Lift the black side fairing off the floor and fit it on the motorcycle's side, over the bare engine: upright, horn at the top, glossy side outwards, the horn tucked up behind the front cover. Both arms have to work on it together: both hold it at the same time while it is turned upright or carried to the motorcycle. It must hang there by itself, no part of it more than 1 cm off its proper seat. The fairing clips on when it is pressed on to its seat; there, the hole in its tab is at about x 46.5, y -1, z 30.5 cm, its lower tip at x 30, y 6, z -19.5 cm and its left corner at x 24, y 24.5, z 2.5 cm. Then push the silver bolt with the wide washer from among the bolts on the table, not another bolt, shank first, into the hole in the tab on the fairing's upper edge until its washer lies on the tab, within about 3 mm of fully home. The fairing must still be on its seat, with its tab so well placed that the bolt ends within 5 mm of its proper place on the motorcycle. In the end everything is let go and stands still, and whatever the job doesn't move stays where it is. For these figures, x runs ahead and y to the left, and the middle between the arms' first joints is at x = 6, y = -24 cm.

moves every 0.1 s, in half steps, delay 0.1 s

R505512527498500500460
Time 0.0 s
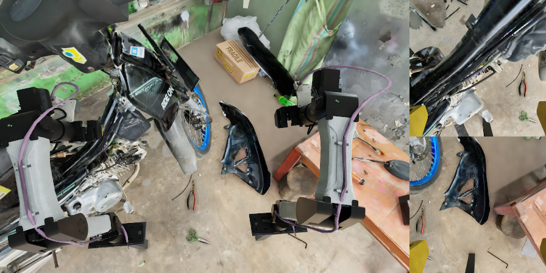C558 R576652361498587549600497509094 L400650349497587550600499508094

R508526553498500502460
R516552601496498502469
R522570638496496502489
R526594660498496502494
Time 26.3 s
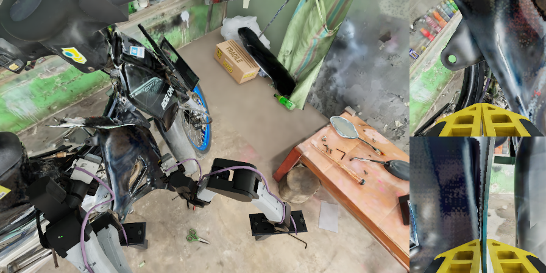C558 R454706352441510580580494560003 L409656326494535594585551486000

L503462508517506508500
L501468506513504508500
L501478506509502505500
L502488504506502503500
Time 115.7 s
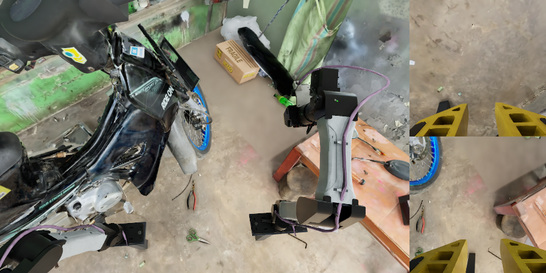C558 R575652361499588548600497509027 L380731208490599497401490503023

L521662559531488494500
L520656573529490495500
L521654581527492495500
L523648595525494497500
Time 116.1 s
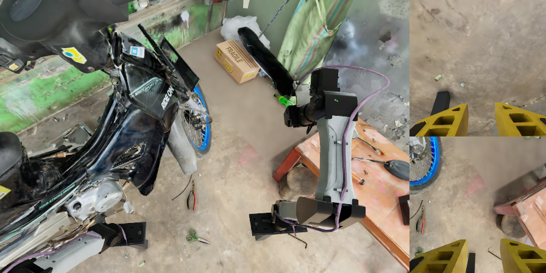C558 R575652361499588548600497509027 L384757218494599514400495498023

L520644601523496497500
L519638609521498496500
L519634613517500496500
L519622609514502498500
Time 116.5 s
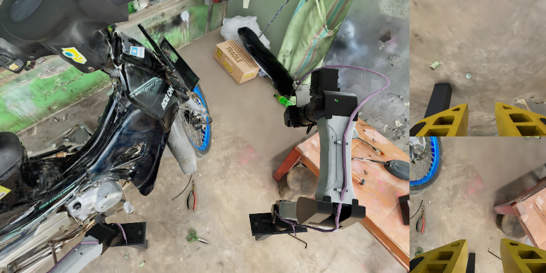C558 R575652361499588548600497509027 L390780236498596527400499497023

L520612603510504499500
L516594584506502501500
L517580579506502499500
L514560566
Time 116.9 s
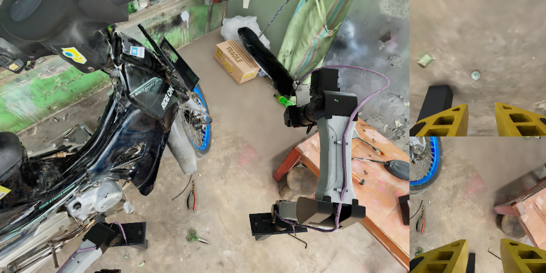C558 R575652361499588548600497509027 L393798251500595532400500501023

L515548558506500499500
L510528537
L505516525
L502506520506498499500
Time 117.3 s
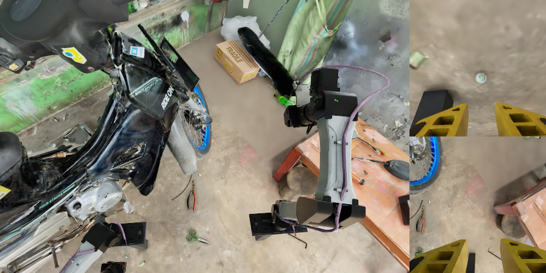C558 R575652361499588548600497509027 L395805257500595532400499503023

L505504523506498497500
L509500529509498495500
L510500531511498495500
L510500531511498495500
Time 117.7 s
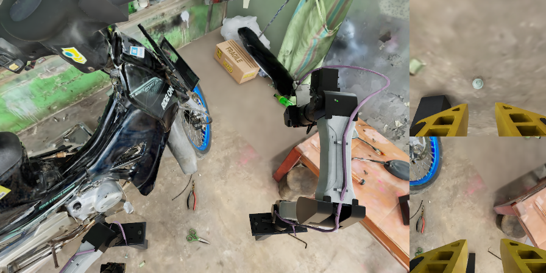C558 R575652361499588548600497509027 L394806256499595530400498503023

L511498525511498495500
L508496517507498495500
L505496511
L502498504
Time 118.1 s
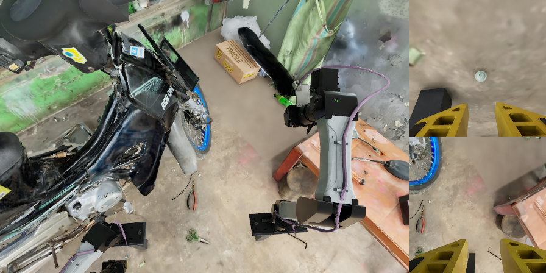C558 R575652361499588548600497509027 L395806259501594534400500502023

hold
hold
hold
hold
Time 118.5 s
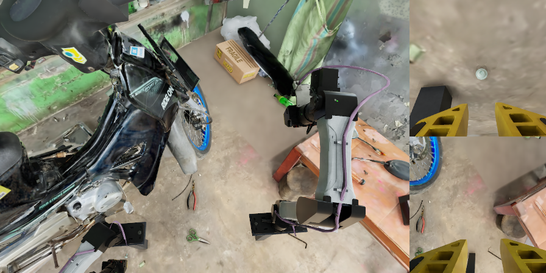C558 R575652361499588548600497509027 L396805260501594534400501502023

hold
L500512504
L499524508
L499538512500498502500
L495544509
L492542503496496504500
L489532495493498505500
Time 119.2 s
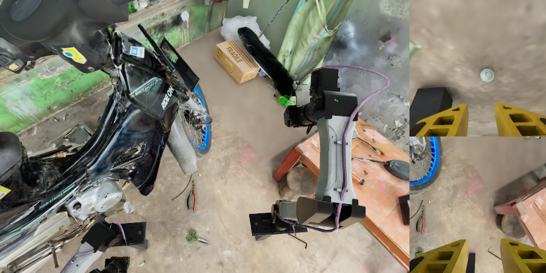C558 R575652361499588548600497509027 L397810264503593537400503501023

L487526492493498505500
L487524490493496505500
L487524492495496505500
L489524495496498504500
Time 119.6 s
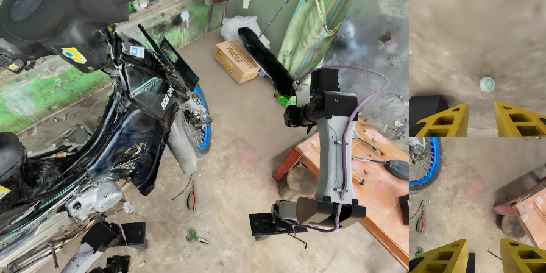C558 R575652361499588548600497509027 L397814265502593536400502500023

L488524497496498504500
L488524497496498504500
L491518495496498504500
L491512491495498505500
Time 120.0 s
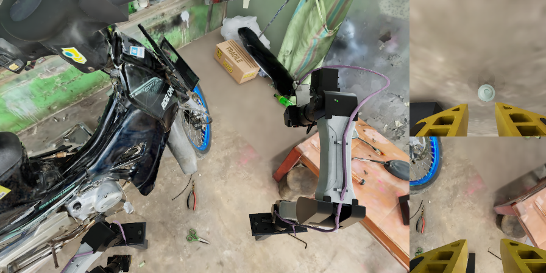C558 R575652361499588548600497509027 L396817266502593536400503500023

L491508489495498505500
L489508489495500505500
L491506491496500504500
L491506491
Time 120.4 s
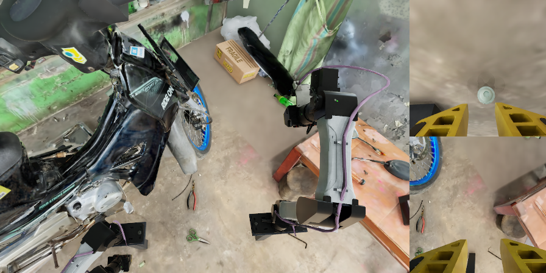C558 R575652361499588548600497509027 L396817266502593536400502499023

L493506491
L495504493
L498502498
hold
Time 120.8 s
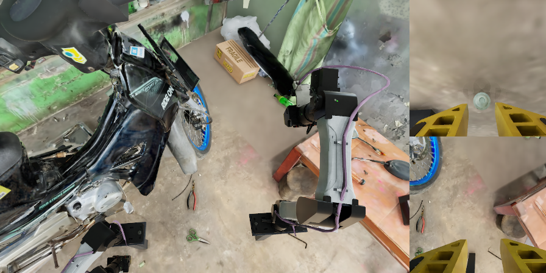C558 R575652361499588548600497509027 L395818264500594534400501499023

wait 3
L502504504
L501510506
L501512506
L498512502
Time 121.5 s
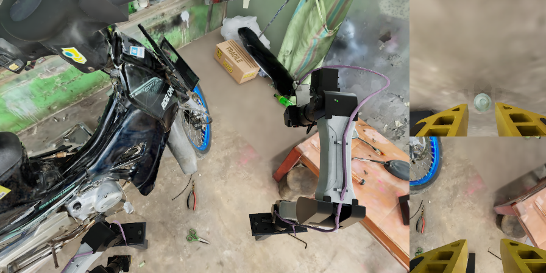C558 R575652361499588548600497509027 L396819265501594535400501500023

L496510498
L496508496
L496506498
L498504498
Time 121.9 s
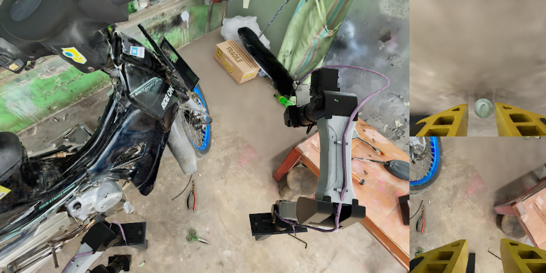C558 R575652361499588548600497509027 L396820266501594535400501500023

L498502498
L496502496
L496502496
L498502496
hold
